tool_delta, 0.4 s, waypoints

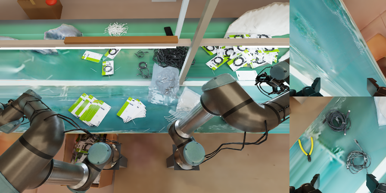R 733 831 473, 0 100 0, -64 0 77, 87. L -850 847 341, -41 86 29, -58 0 -81, 88. Camera 1089, -1 89 46, 100 1 0

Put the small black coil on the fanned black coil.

R500498498500500500501 L500500500501500501500
